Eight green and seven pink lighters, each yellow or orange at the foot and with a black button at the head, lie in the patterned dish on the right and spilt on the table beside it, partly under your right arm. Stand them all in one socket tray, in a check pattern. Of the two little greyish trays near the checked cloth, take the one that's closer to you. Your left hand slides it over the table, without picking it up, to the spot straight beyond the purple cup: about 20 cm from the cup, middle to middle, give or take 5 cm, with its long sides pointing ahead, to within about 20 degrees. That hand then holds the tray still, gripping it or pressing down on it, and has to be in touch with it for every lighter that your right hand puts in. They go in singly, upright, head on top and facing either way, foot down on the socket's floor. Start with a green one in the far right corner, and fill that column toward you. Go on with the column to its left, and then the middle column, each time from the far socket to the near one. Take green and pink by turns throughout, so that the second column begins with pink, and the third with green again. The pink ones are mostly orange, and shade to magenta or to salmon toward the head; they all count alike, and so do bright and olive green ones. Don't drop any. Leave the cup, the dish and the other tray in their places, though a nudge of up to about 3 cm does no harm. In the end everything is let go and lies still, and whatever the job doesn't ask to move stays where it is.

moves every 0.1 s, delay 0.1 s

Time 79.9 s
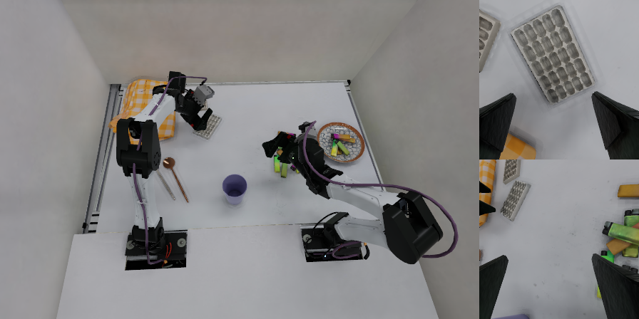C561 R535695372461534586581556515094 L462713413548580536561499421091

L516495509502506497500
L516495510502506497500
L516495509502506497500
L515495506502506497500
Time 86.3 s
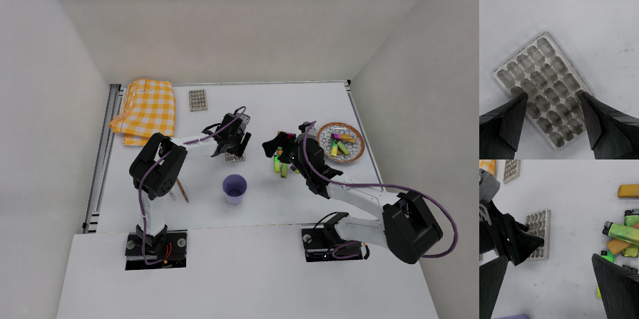C561 R535695372461534586581556515094 L499724388532576557587500451065

L495507497498500502500
L495507497498500503500
R502502503494499495460 L497505499498500502500
R505505505487499490460 L499503500498500502500
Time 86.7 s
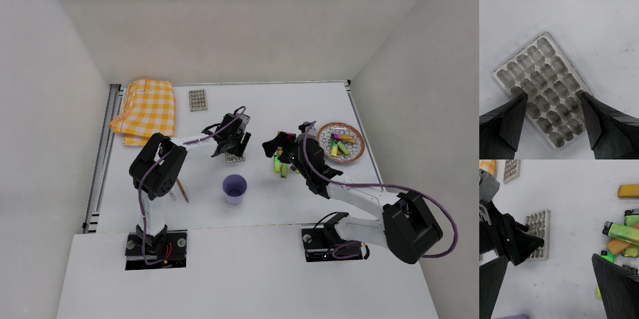C561 R535695372461534585581556514089 L498724387532576557587500451065

R506505508481498486460 L502500502
R506503510479497484478 L503497504
R507509506477495483482 L504494505
R509516501474495482492 L504492505
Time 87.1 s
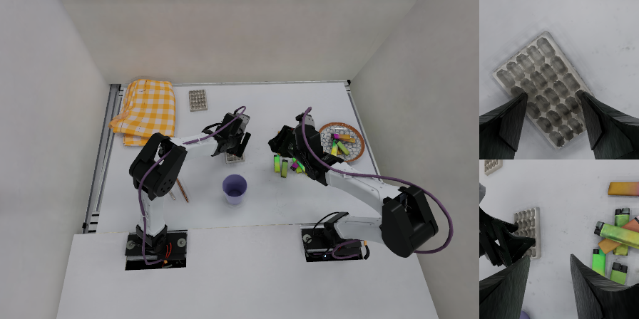C561 R536695376465550579587549507041 L498724387531577556588500452065

R510518498473494483500 L506486507
R510516498473494483500 L507480508
R511514497473494484500 L508471510503501499500
R510514496472494485500 L510463512504501498500
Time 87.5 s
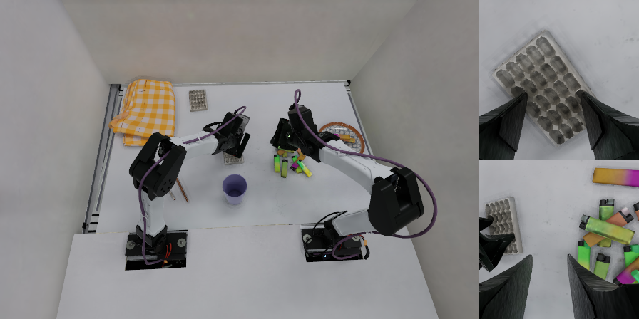C561 R538698379472572564593536500038 L497724385528581552588500452065

R510514494471495486500 L511456514506501497500
R510514492471495487500 L514449518509501495500
R510514490471495488500 L515443520510508488525
R511514489470495488500 L516437521510514482525
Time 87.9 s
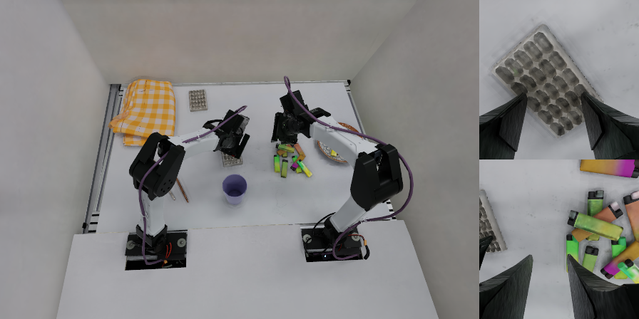C561 R539702382481588543597524495038 L495723382524585546588501452068

R510513488470495489500 L515432523511519477518
R510512487469495490500 L513432524513523476500
R510511485468495491500 L511435523514525475500
R510510484468496492500 L512438519516527476500
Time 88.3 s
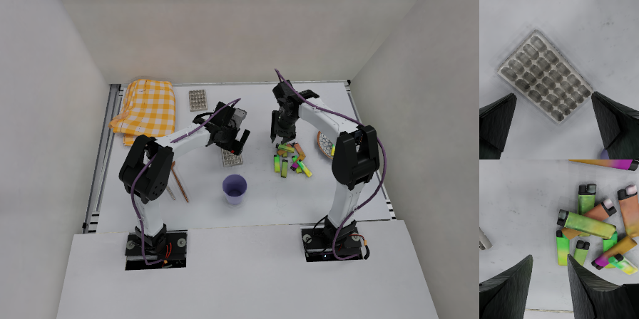C561 R540706384489598519599512493038 L495714383541581541581488443090

R510509483467496492500 L511441515518528475500
R511508481467496493500 L509442514520528475500
R510508478474497494500 L505447515522527475500
R509508476481497496500 L501451517525527474500
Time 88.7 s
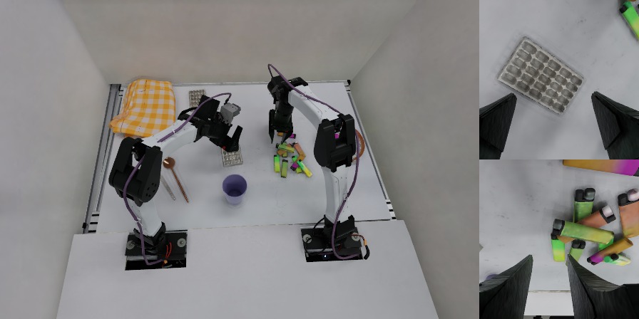C561 R541712387495600495600505493038 L494707382561572532566475429090

R508503476487498497500 L502463516527527474500
R505500483492498498500 L503472516529526474500
R505500485493498498500 L507477517532526474500
R505500485493498498500 L509480519534526474500
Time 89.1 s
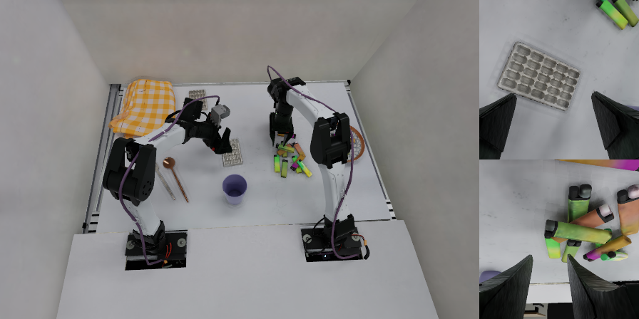C561 R542714385497599487600502493038 L490707381578557524548469418090

R504499486493498498500 L509485520534525475500
R504499486493499499500 L508489520534524476500
R504499486493499499500 L507484519530519481500
R504500488494499499500 L506481518528515484500
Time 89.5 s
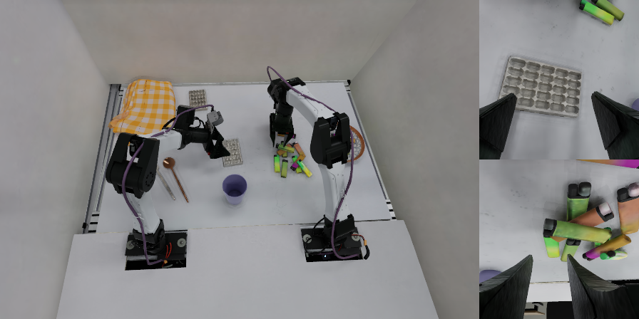C561 R543714384497599486600502493038 L491712381591539516528474407090

R503500491495499499500 L505479518526511486500
R502501494497499499500 L504482517524509488500
R501501497 L501488516521508490500
L500488516520507491500
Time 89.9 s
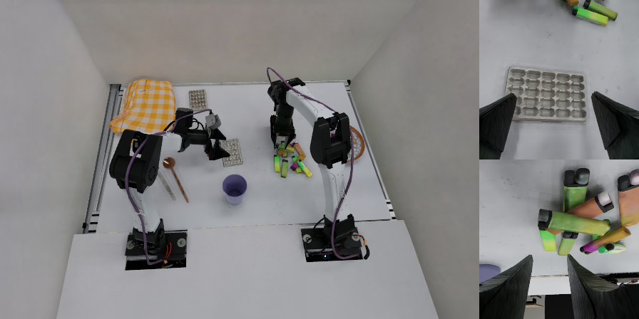C561 R544713381498598481600501494038 L492713382595530512519481404090

L500487516520507491500
L500488516519507492500
L500487516518506492500
L500485515517505493500
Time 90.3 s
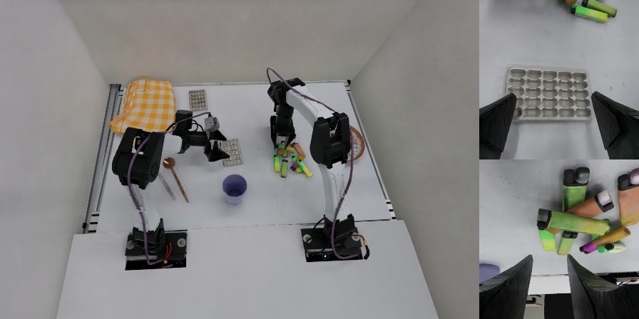C561 R544713381498598481600501495038 L492715382596526510515484402090

L500482516517504494500
L500481515516503494500
L500481515516503495500
L500482515515503495500
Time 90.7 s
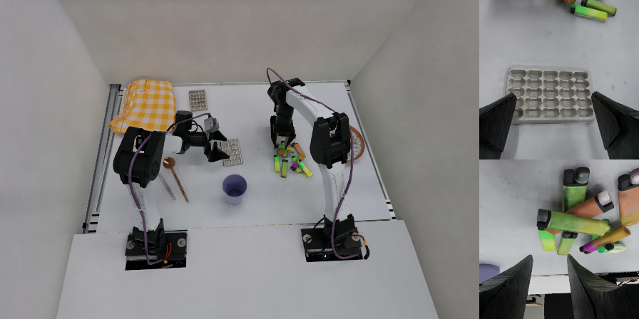C561 R544713381499598480600500495038 L492716382596525510513486402090

L500484514514503496500
L501486512512502497500
L502488510509501498500
L502491508506501498500
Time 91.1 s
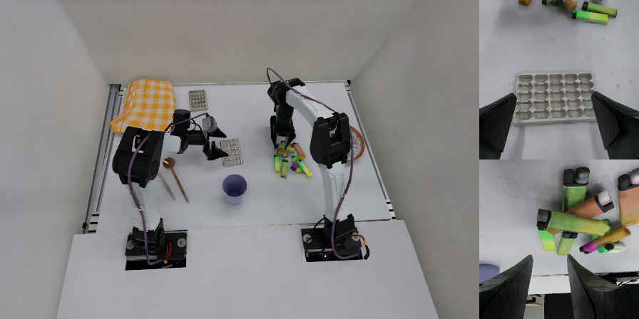C561 R544713381499598480600500495038 L491713384597521509511494401090

L502494506
L501498503
hold
L499503499
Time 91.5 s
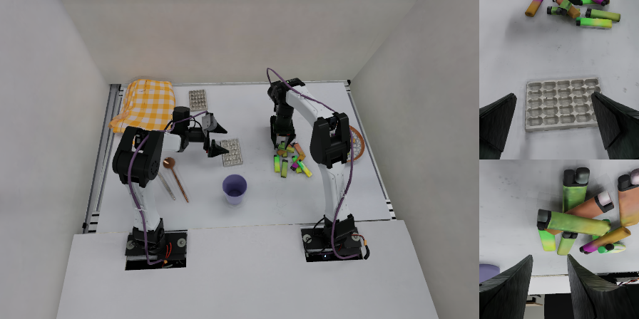C561 R544714381498598481600500495038 L492710386598519509510500400090

L499503499
L499503499
L499502499
L499502499
L499502499
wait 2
L500502499
hold
L498507497499498501500
L495512494
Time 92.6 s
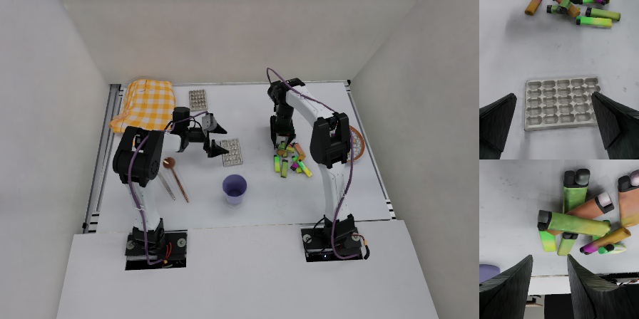C561 R544714381498598481600501495037 L492711386598519509510499400090

L493517492499497501500
L492521490500496501500
L492521492501496500500
L493518494502495500500
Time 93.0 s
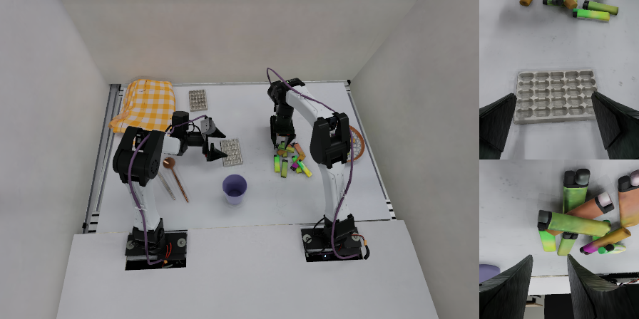C561 R544714381498598481600501495037 L490715383598520510511496401090

L495511498504496500500
L496509501504497500500
L498508503504498500500
L499509503503498501500
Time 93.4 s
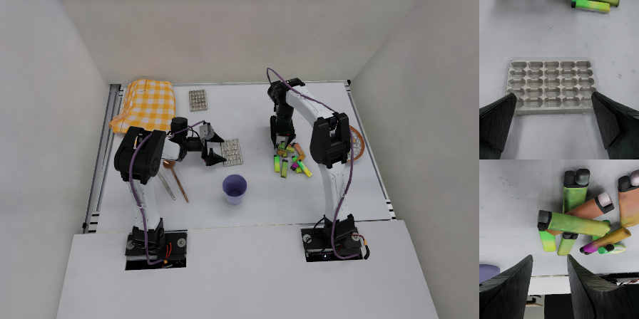C561 R544714381498598481600501495037 L489719381597519512513496401090

L499510501503498501500
L499509501503498501500
L499507501503498501500
L499509500502498501500
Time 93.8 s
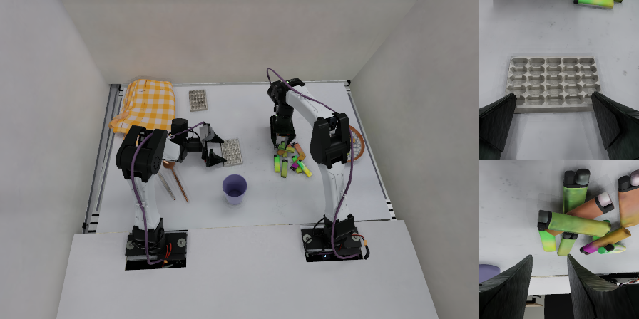C561 R544714381498598481600501495037 L489721382597519512513497401090

L499510499
L499511498
L499512498
L498512497
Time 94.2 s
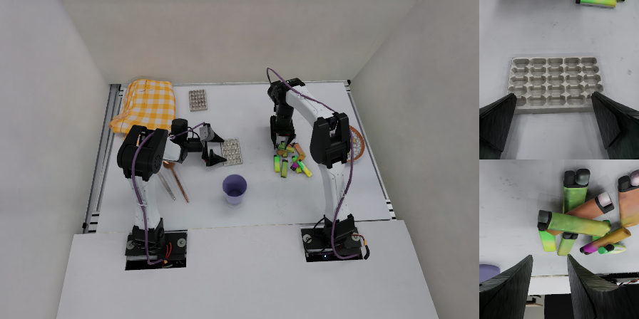C561 R544714381498598481600501495037 L489722383597518513513499401090

L498511496
L498511495498498502500
L498511495498498502500
L498511495498498502500
